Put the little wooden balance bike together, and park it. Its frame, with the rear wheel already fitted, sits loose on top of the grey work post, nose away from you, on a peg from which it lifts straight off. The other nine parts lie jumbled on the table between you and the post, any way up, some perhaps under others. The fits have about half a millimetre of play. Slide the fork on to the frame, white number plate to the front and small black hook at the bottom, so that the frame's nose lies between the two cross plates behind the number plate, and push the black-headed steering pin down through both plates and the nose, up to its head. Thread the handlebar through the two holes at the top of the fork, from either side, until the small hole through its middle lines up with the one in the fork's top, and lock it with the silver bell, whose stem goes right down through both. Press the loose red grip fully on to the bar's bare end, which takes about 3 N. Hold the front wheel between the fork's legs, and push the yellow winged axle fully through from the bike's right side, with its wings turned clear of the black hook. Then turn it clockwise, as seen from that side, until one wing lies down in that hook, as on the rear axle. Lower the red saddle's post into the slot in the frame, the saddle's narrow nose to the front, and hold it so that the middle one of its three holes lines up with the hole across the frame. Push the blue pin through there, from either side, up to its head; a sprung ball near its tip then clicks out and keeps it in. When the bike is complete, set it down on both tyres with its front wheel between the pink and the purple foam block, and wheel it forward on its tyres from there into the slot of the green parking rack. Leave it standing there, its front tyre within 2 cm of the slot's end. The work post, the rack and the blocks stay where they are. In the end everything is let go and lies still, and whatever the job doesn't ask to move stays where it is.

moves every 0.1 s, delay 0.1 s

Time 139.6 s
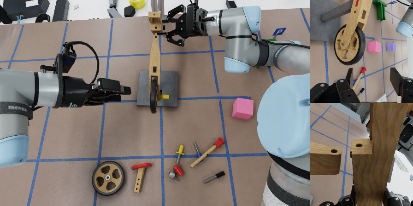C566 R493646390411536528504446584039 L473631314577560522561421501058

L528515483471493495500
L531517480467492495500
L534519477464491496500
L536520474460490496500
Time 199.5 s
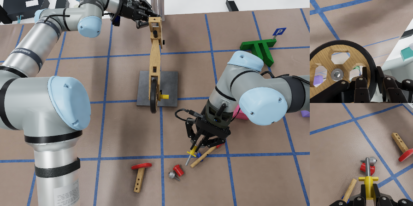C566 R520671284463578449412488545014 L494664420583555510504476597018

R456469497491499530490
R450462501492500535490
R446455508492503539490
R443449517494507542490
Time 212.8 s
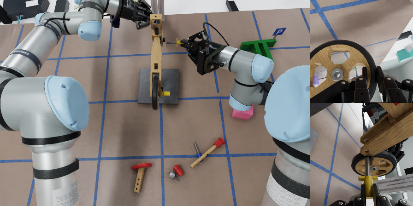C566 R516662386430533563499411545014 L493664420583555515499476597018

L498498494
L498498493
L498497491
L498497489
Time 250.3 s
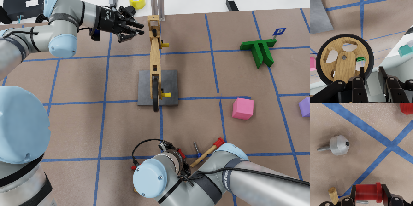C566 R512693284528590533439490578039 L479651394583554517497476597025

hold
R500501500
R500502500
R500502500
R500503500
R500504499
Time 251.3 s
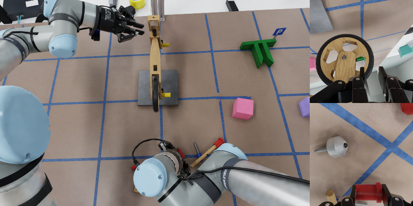C566 R512695284528590533439490578039 L479651394583554517497476597025

R501503499
R501503499
R501504499
R501504499
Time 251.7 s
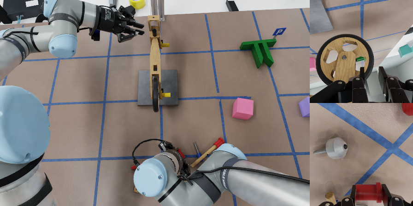C566 R512695284528590533439490578039 L479651394583554517497476597025

R500504499
R500504499
R500504499
R500504499
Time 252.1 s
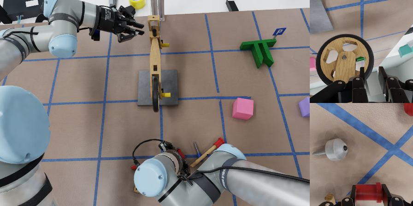C566 R512696284528590533439490578039 L479651394583554517497476597025

R500504499
R500504499
R501503499
R501503499
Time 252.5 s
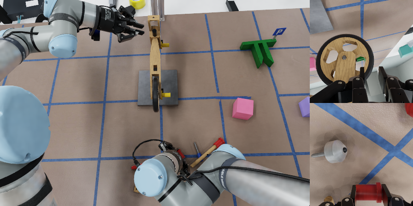C566 R512697284528590533439490578039 L479651394583554517497476597025

R501504498
R501504499
R500504499
R500503499
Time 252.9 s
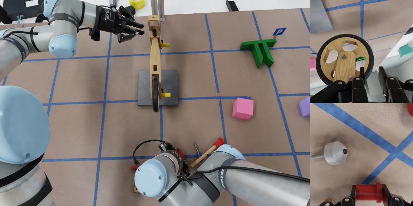C566 R512698284528590533439490578039 L479651394583554517497476597025

R500502499
hold
hold
hold
R500500499500500500523
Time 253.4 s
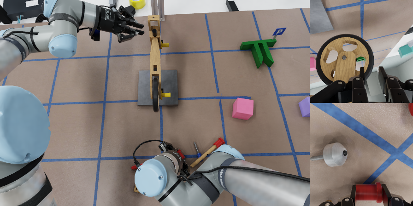C566 R512699284528590533439490578039 L479651394583554517497476597025

R500500499500500500523
R500500499500500500523
R500500499500500500523
R500499500500500500521
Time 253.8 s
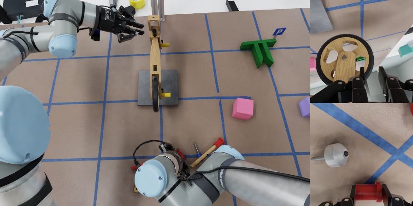C566 R512699284528590533439490578056 L479651394583554517497476597025

R500499500501500500505
R498494498
R497489497
R494479493
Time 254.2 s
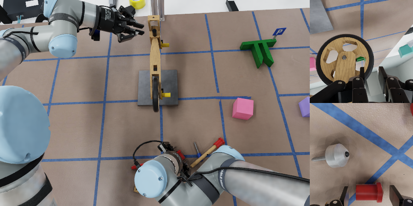C566 R512698284528590534439490578061 L479651394583554517497476597025

R491470490
R488463487
R487458486
R490467489
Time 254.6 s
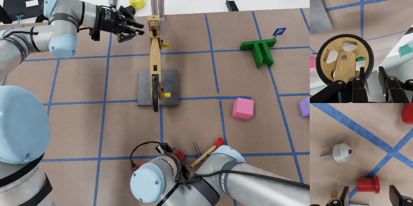C566 R510691281528590534439490578061 L479651394583554517497476597025

R493476492
R496486496
R498493498
R499496500
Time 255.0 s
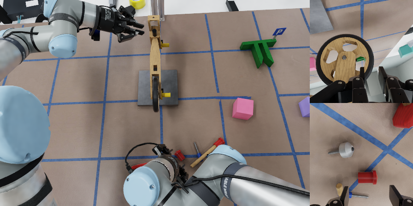C566 R508686279528590534439490578061 L479651394583554517497476597025

R499498501
hold
hold
hold
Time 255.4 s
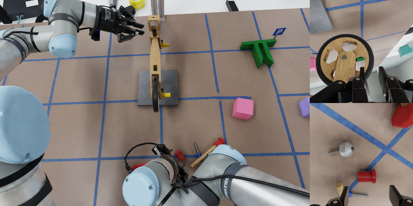C566 R508685279528590534439489578061 L479651394583554517497476597025

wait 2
R503501501497500500500
R512503505492500499500
R524505509484499499500
R536505513476498500500
R546503515470497502500
R550500514467497506500
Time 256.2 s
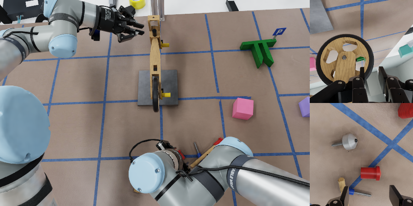C566 R514686282528594521438501578061 L479651394583554517497476597025

R550497512467497509500
R544494509471497511500
R533494506478498510500
R522495504486499508500
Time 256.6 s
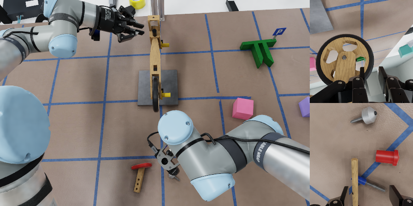C566 R525686285522597496435518574061 L479651394583554517497476597025

R512497502492500505500
R506498501496500503500
R503499500
hold
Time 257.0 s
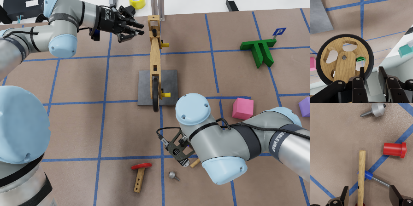C566 R528685285518598490434520573061 L479651394583554517497476597025

hold
R502500500499500501500
R507503500496500503500
R514507501492500507500
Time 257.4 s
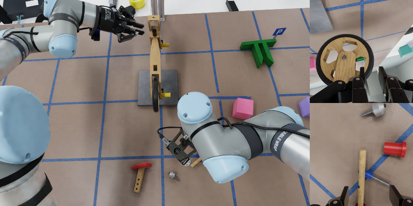C566 R529685285517598489434520573061 L479651394583554517497476597025

R523510501487500512500
R530512502484500518500
R535513504482500524500
R538511506483501530500
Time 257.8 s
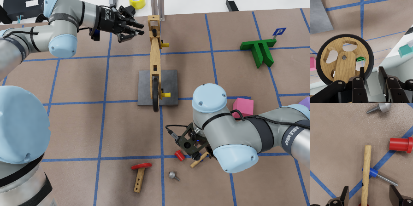C566 R535687286506597478432520570061 L479651394583554517497476597025

R539508509485503535500
R539504512490504539500
R538500517495506540500
R536496520500508540500
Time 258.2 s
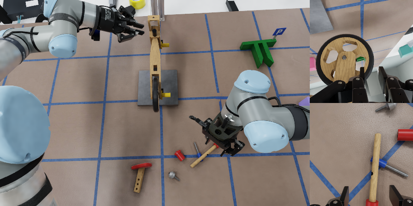C566 R544689288478592467429508570061 L479651394583554517497476597025

R535492523505509538500
R532491524508510533500
R528490522509509527500
R522492517508507520500
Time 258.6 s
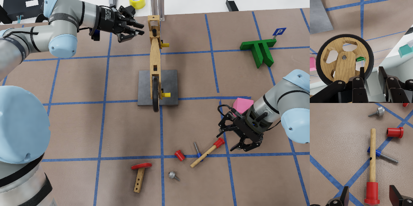C566 R552687294449581473436484575061 L479651394583554517497476597025

R514495511505505513500
R508498506503503507500
R504499502501502503500
hold
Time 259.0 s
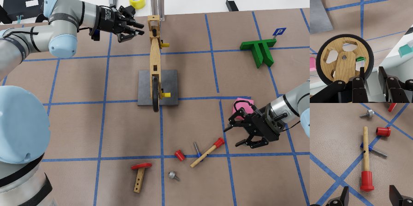C566 R556686297439577479441474576061 L479651394583554517497476597025

hold
hold
hold
hold
R496505499500500500477
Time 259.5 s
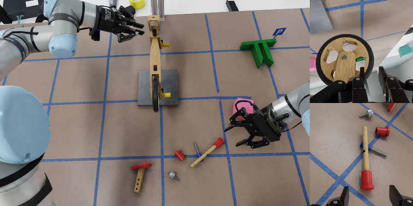C566 R556686297439576479441474577061 L479651394583554517497476597025

R493510498500499500477
R489514497500499500477
R489514497
R488515496499500500488
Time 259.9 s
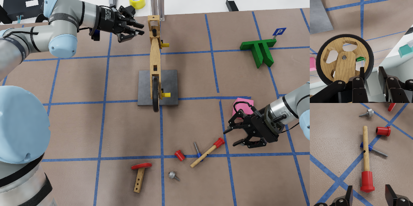C566 R554688296439576479441474577038 L479651394583554517497476597025

R487516496
R486517495
R488515496
R488515496
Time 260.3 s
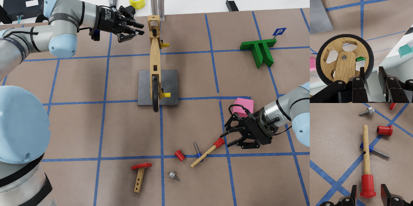C566 R551691295439576478441475577038 L479651394583554517497476597025

R488515496
R489514496
R490513496
R491511497
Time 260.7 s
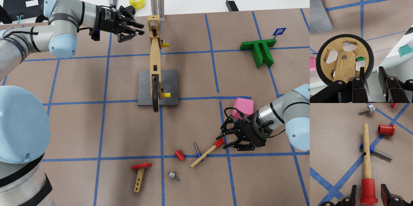C566 R549695294439576478441475577038 L479651394583554517497476597025

R493509498
R495507499
R496505499
R497503499
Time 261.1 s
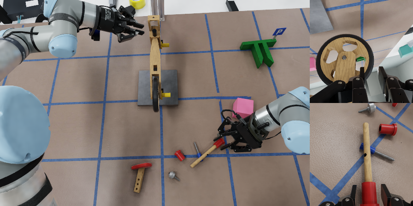C566 R547697294439576478441475577038 L479651394583554517497476597025

R498502499
R499501500500499500462
R499501500500499500462
R500501500500500500462
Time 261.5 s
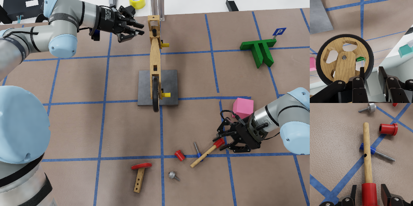C566 R547697293439576478441475577038 L479651394583554517497476597025

hold
R500500501500500500473
R500500501500500500479
R500500501500500500479
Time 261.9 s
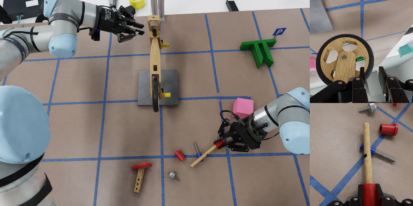C566 R547697294439576478441475577022 L479651394583554517497476597025

R500500500500500500479
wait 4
R500493500
R500486500
R500463500
R501442500
R501448500
R500460500
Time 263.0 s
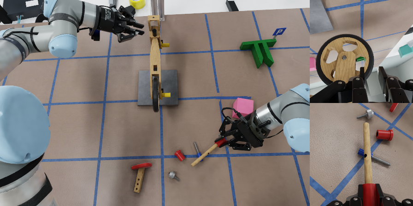C566 R547688294439576478441475577022 L479651394583554517497476597025

R500475499
R500487500
R500493500
R500497500
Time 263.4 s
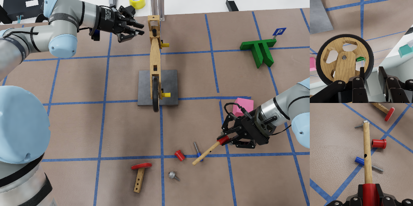C566 R546683293439576478441475577022 L479651394583554517497476597025

hold
hold
hold
hold
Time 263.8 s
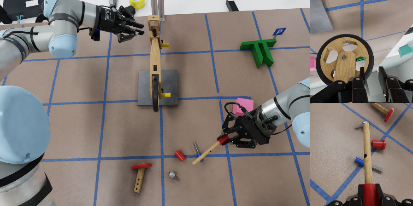C566 R547682294439576478441475577022 L479651394583554517497476597025

hold
R501499502
R502496509499501499490
R503490519497503499490
R505483532495505498490
R506476545493507497490
R506469558491509497490
